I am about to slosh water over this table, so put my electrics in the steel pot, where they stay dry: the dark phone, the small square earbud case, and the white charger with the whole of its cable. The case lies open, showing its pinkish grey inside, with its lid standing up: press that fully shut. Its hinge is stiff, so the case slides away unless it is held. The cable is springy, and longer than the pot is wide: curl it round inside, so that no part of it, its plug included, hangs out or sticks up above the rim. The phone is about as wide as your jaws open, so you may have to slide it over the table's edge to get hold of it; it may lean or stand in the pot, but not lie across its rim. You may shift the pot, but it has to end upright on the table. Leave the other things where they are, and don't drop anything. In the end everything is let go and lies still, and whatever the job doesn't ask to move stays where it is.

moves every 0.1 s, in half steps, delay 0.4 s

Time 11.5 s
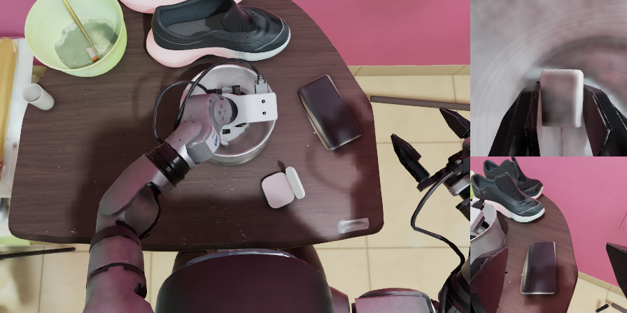C579 R568635289453529584588503548080e571639214 L507682310540585534510533406030e463634258

hold
L500500500500502500514
L500500500500502500510
L500500498500502500508
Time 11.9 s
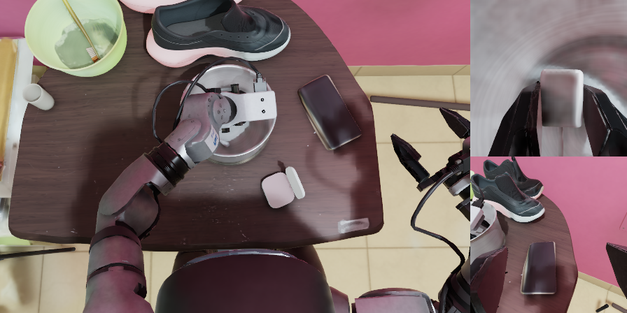C579 R568635289453529584588503548080e571639214 L506682311540585535511533406030e463634258

hold
hold
hold
hold
hold
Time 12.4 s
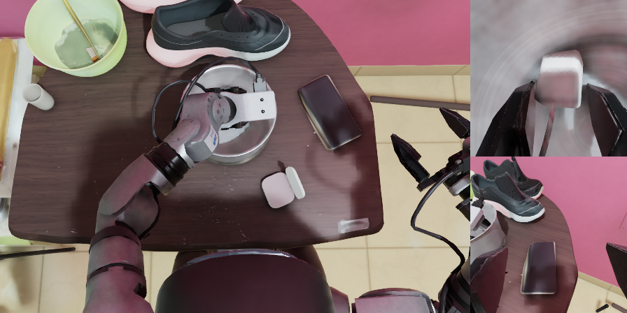C579 R568635289453529584588503548080e571639214 L506682311540585535511533406039e463634258

L493476493497498495500
L482452487491496489500
L481428479487498480500
L481418475483498476500
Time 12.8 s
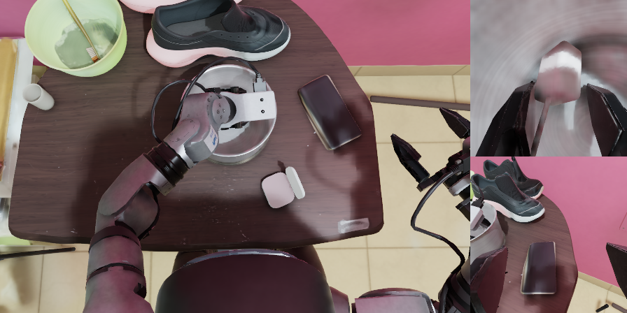C579 R568635289453529584588503548080e571639214 L506682311540585535511533406039e462634258

L490400468474506468500
L492384469468510465500
L493398475472510470500
L497424479477508477500
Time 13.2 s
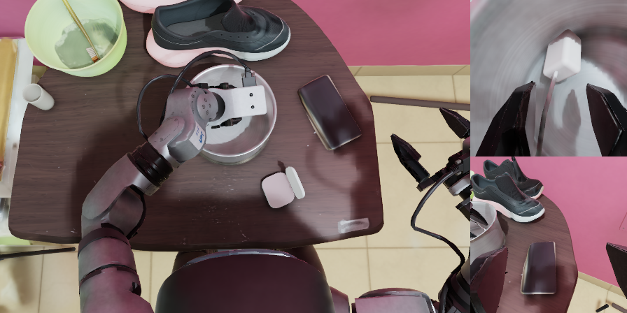C579 R568635289453529584588503548080e571639214 L502674309544584531514528405039e457632258

L500458488486504486500
L500478498493500491500
L498490502
L497492504
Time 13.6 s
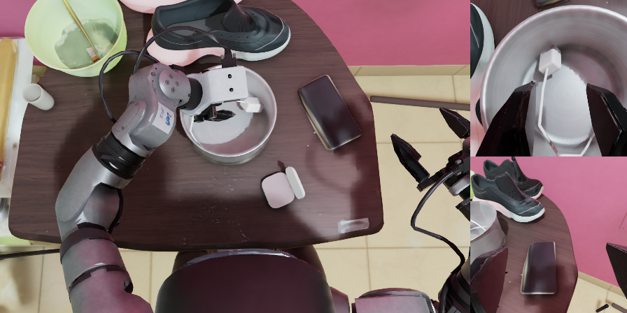C579 R568635289453529584588503548080e571639214 L499658304558580516512511401039e451626259

L500494502
L500494502
L500496502
hold
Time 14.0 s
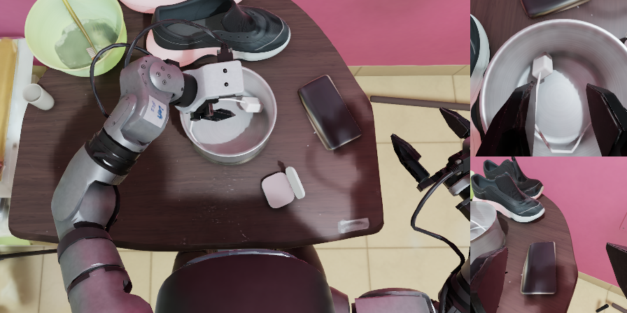C579 R568635289453529584588503548080e571639214 L499654303561578511511506401039e450625259

hold
hold
hold
R486514498488486482500 L471492492501500494500
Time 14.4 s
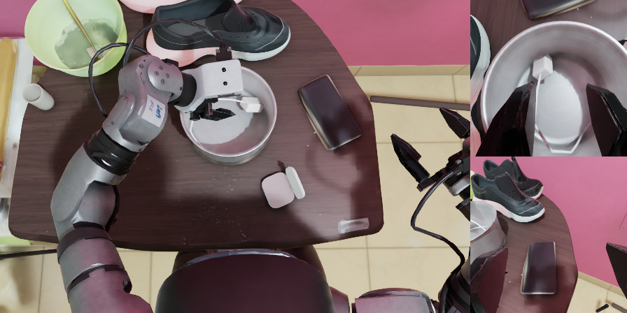C579 R568635289453529584588503548080e571639214 L499654303562578511511506401039e449625259

R472526496475472464500 L440484482501498490500
R455544492463456445500 L404472467502494484500
R447556489458448438500 L395462457505492478500
R444566484460440436500 L385452454505484478500
R442568482466434437500 L381442458507478481500
R440574478475424446500 L389442457502474486500
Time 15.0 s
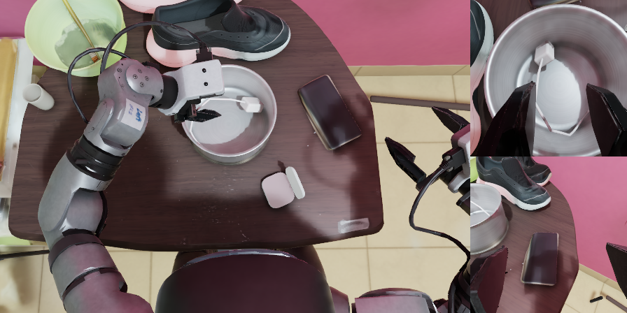C579 R565637289449542575581496558080e576635216 L491653302564576513515504401039e444625254

R437582471478416457500 L397442458499474490500
R440582466481412479500 L420454467497480494500e469452443
R441582460480412497500 L443464476497488495500e479456459
R447572457477422521500 L471480488499494496500
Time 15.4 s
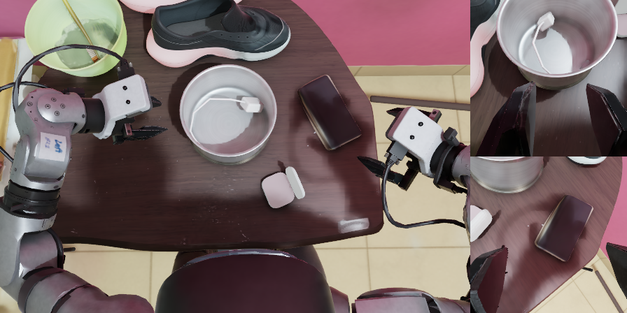C579 R554647287449575542548485586080e585623224 L469647294568570522529502404039e432623240

R451562457475430535500 L489494492
R466544465477448535500e472528541 L497500495
R479530475482462530500e477514539 L496502497
R490512483487480518500 L496502497
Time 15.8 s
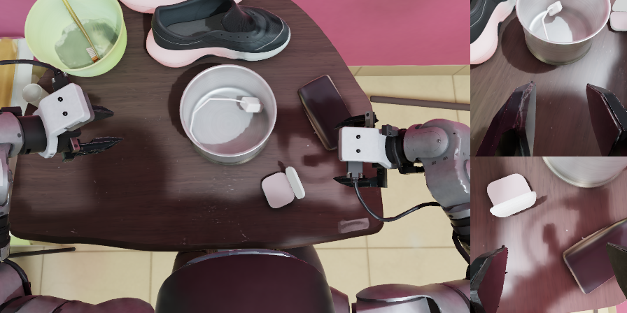C579 R542660281444583505497492600080e584621235 L455640288567568529540499408039e426617230

R495502495495492509500 L496502497e497486494
R498496502 L496502497e497488495
R497494508 L498504498
R499492510
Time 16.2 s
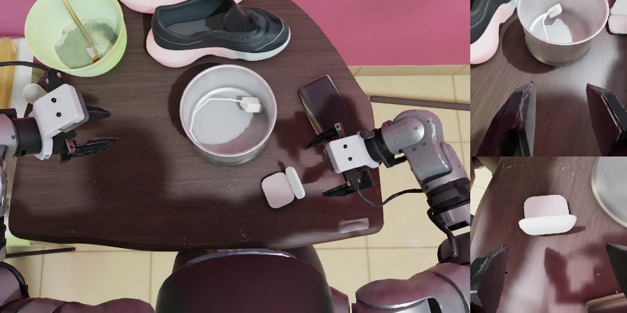C579 R536668275433570476468502595080e580626241 L454639288568567529540499409039e426616229

R497492510
R497494506
R499496504
R499496504
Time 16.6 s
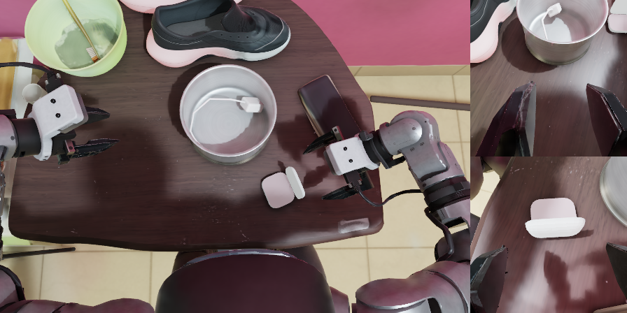C579 R535668274432568473465503594080e579627242 L454640288568567529540498409039e425615229

hold
hold
hold
hold
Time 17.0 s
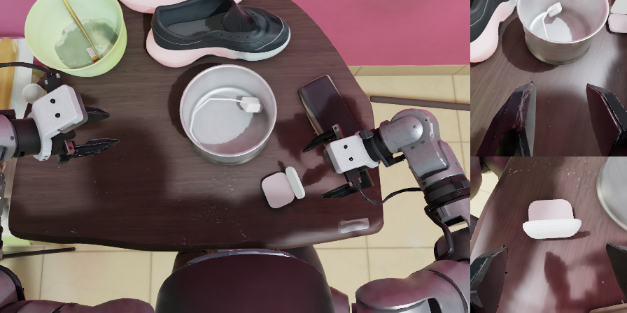C579 R535668275432568473465502594080e579627242 L454640288568567529541498409039e425615229

R491514493500494500500
R480526483500490500500
R473538478500490498500
R469542478500494498500e493504505
R470540480e495502505
R473536478
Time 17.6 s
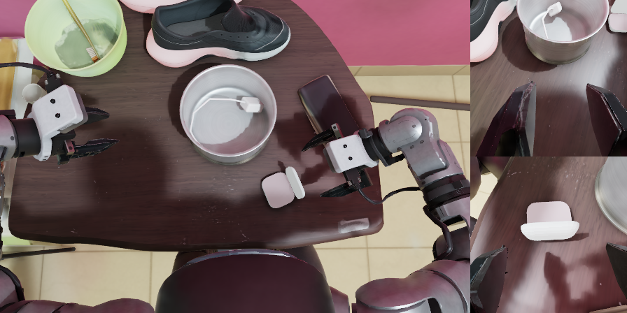C579 R534668274431567472464501593080e578627243 L454640288568567529541498409039e425615229

R480522485
R491514491
R499508494
R499506494
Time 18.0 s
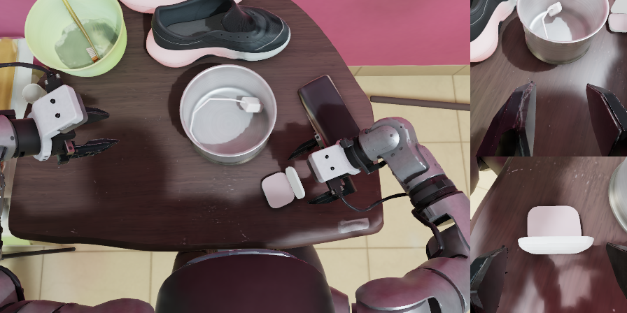C579 R529674272432568471461501592080e577629243 L454640288568567529541498409039e425615229

R499506494
R501504494
R501504496
R501502496
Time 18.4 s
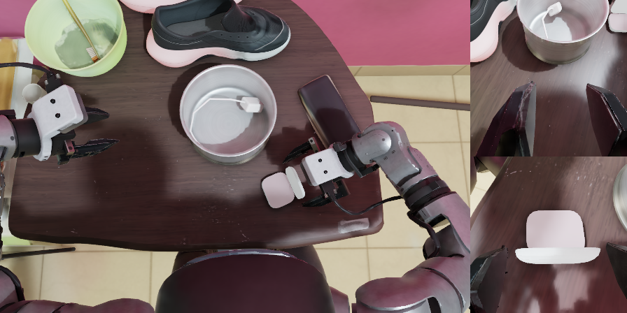C579 R527676271432567471461501592080e576630243 L454640288568567529541498409039e425615229

hold
hold
hold
hold
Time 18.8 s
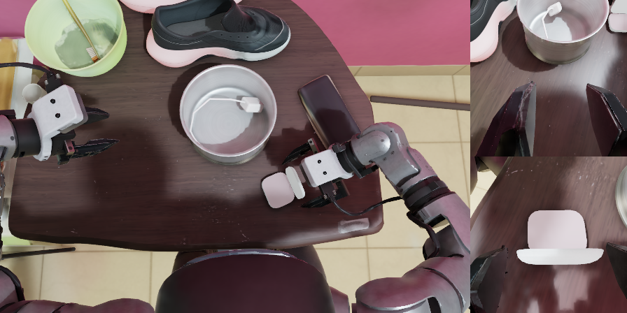C579 R527676270433568470461501592080e576630243 L454640288568567529541498409039e425615229

R500500500500500498494
R500500500500500498494
R502500500500500500487
R502500502500500500487
R502500502500500500487
R500500502500500500487
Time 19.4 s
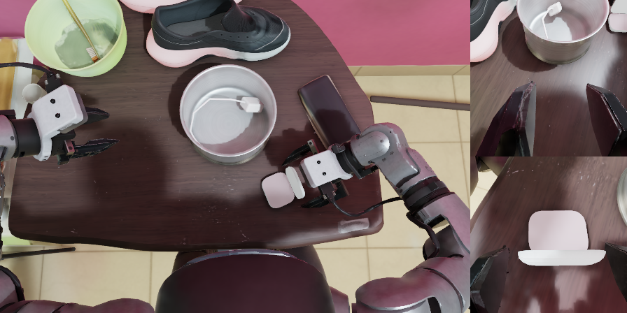C579 R527676270433568470461502592077e576630243 L454640288568567529541498409039e425615229

R500498502500500500494
R500500500500500500494
R498498500500500500494
R498500500500500500504
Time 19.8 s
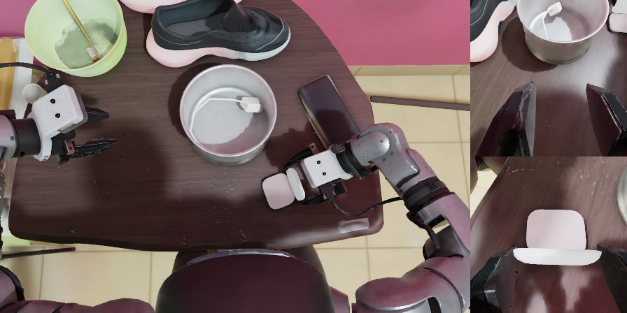C579 R527677270433568470461502592064e576630243 L454640288568567529541498409039e425615229

R500500500
hold
R496500499506500485500
R492500497514500470500
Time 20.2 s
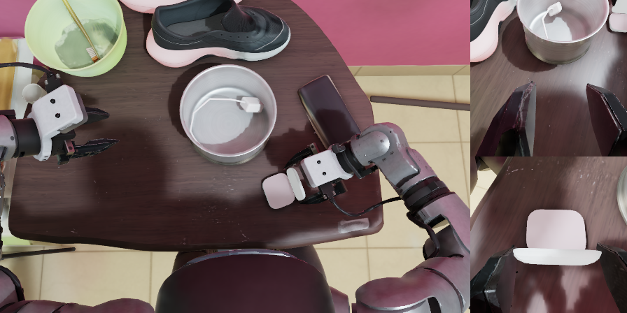C579 R527677270433568470461502592064e576630243 L454640288568567529541498409039e425615229

R491504495518500458500
R489506494518500456500
R493508495518500456500
R495508495520502454500
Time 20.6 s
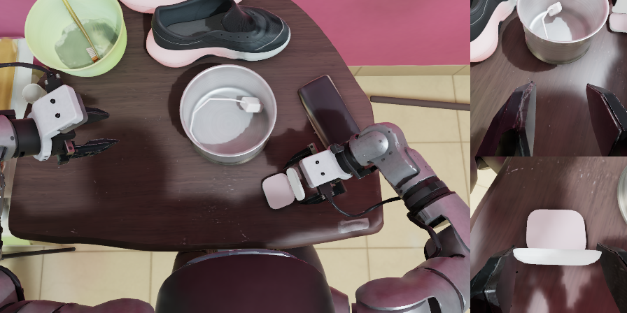C579 R527676270436571471461502592064e577629244 L454640288568567529541498409039e425615229

R497510495520502456500
R497510495520502456500
R499512496518502460500
R501512496517502462500
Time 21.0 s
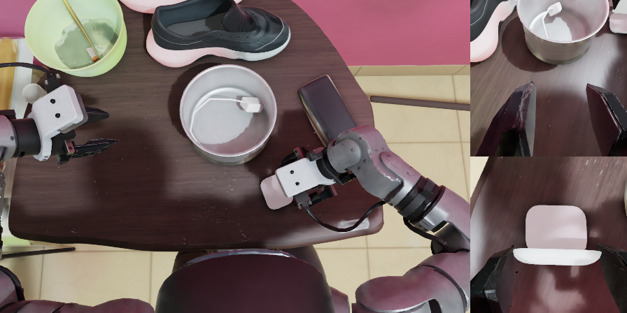C579 R524676269456587479460502592064e577627246 L454640288568567529541498409039e425615229

R503508496511502475500
R503506496506502487500
R505504497
hold
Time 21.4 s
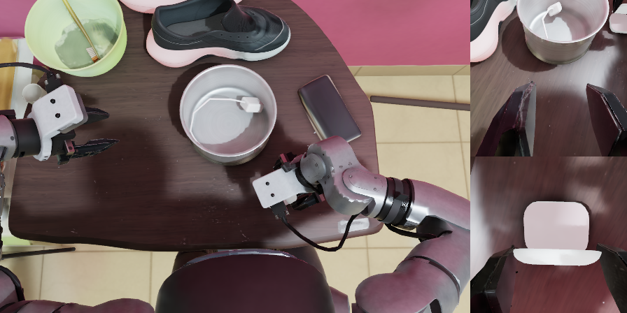C579 R523677269479597489460502592064e572627252 L454640288568567529541498409039e425615229

hold
hold
R498500502502500500516
R498500502502500500516
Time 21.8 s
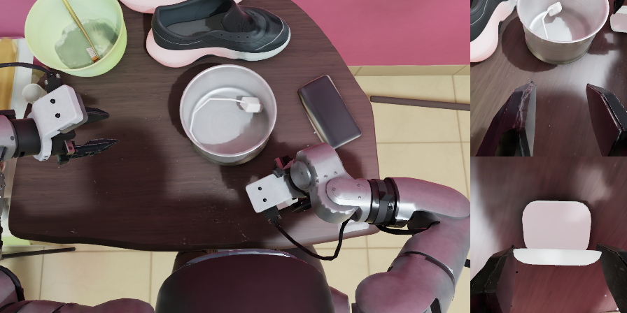C579 R524678268487599492461502592064e569628255 L454640288568567529541498409039e425615229

R498500502500500502511
hold
hold
hold
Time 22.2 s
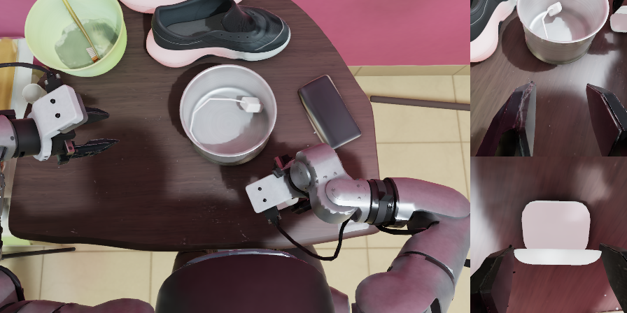C579 R524678269488599493461502592073e569628255 L454640288568567529541498409039e425615229

hold
R512482502497504508500
R524464503494506515500
R528458490494504517500
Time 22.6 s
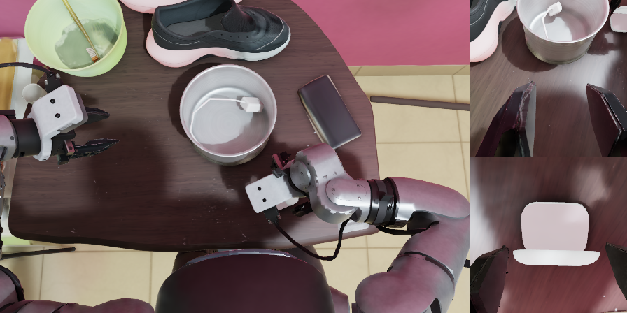C579 R523678269487599493461502592079e569628255 L454640288568567529541498409039e425615229

R521464477496502516500
R515478462499500510500
R514488457501498506500e528478470
R506494473e518482484
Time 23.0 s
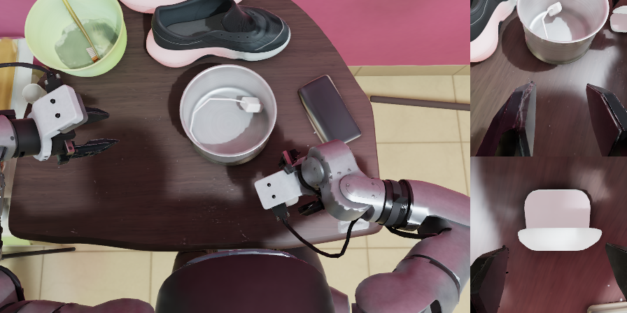C579 R527676269483598491464502593079e573626252 L454640288568567529541498409039e425615229

R504496486
R484508486497500504500
R474516484497500506500
R464526481495500509500
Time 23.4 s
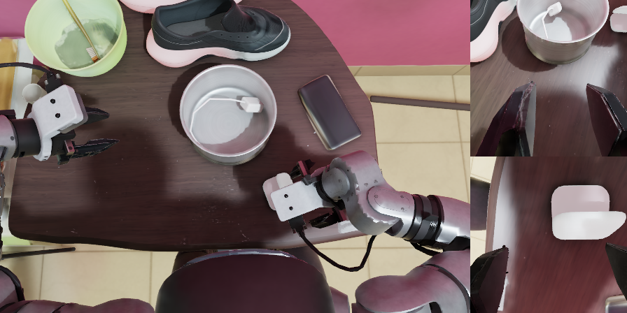C579 R531672263478597490465502594079e579623246 L454640288568567529541498409039e425615229

R466532485494500511500
R478534487494502511500
R485532490495500509500
R493528493497498508500
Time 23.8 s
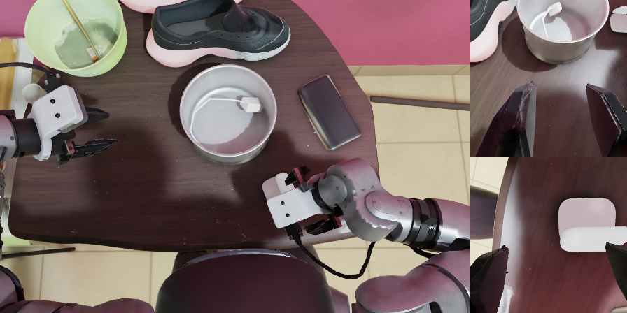C579 R527673260474596488464502593079e579624246 L454640288568567529541498409039e425615229

R492524497497498508500
R497516495497498506500
R497506495
R499502496
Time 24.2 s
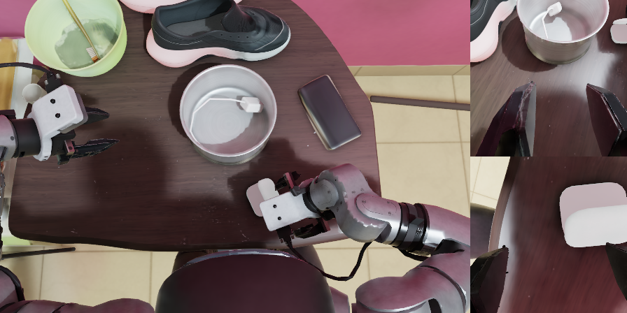C579 R523679259468594487465501594079e577628244 L454640288568567529541498409039e425615229

R499502494
R499502494
R501500494
R501500494
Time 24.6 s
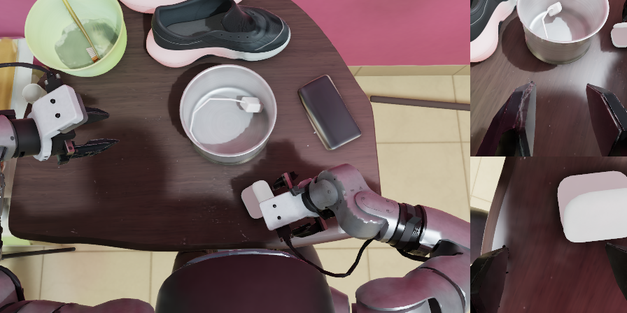C579 R523681259466593486464501593079e577629243 L454640288568567529541498409039e425615229

R501500496
hold
hold
hold
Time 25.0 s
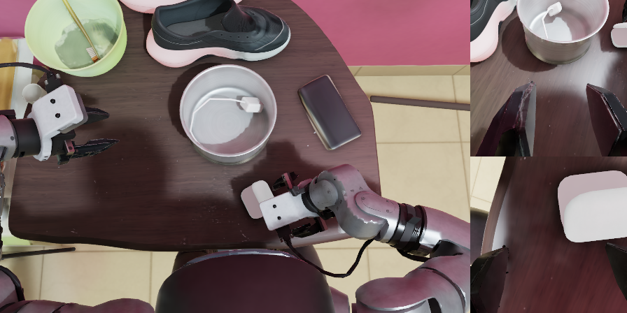C579 R523681259466593486464501593079e577629243 L454640288568567529541498409039e425615229

R494492511492496515500
R489484523486492528500
R485478534482490540500
R482474540482490544500
R485474538482490542500
R483472538484490540500
